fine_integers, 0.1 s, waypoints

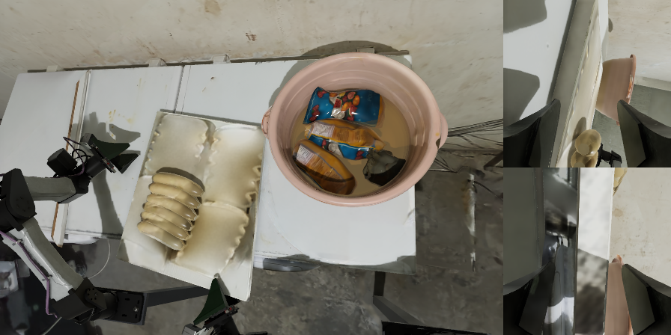R 75 124 12, 83 55 -1, 0 2 100, 72. L 461 467 57, 74 -62 -25, 20 -16 97, 62. Camera 147 -196 928, 28 26 -93, 8 -97 -24
7536,12385,1215,8557,16396,16070,7240,46095,46682,5714,16934,7983,6098,6182

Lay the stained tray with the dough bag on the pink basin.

7673,12446,1196,8460,16452,16116,7144,46091,46671,5740,16956,8012,6120,6162
